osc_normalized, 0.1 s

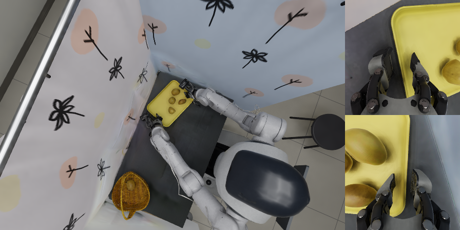R 422 -366 18, 56 -12 -82, -30 -95 -6, 31. L 556 -105 25, 43 -49 -76, -50 -83 25, 31. Camera 393 -28 1371, 4 -10 -99, -92 -40 0

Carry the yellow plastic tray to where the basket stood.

[-0.004, 0.002, 0.040, 0.002, 0.003, 0.001, 0.47, -0.003, 0.005, 0.035, 0.000, 0.000, 0.000, 0.47]
